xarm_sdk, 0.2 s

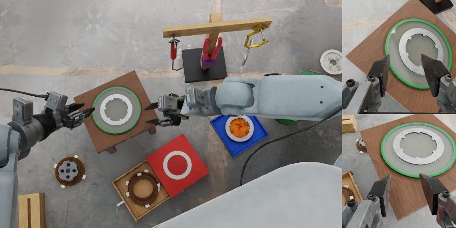R 371 -1 220, 31 72 -62, 93 -37 3, 39. L 459 156 250, 26 -63 -73, -72 -63 29, 40. Camera 123 30 1200, 22 -10 -97, -40 -92 0
right.set_servo_cartesian([371.1, -1.1, 220.1, 177.6, -51.7, 70.1])
right.set_gripper_position(324)
left.set_servo_cartesian([459.1, 156.2, 249.9, 158.1, -38.2, -34.7])
left.set_gripper_position(336)

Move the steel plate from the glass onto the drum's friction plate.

right.set_servo_cartesian([356.8, -34.7, 215.5, 177.5, -54.8, 67.7])
right.set_gripper_position(335)
left.set_servo_cartesian([463.4, 139.8, 246.5, 165.3, -36.7, -43.2])
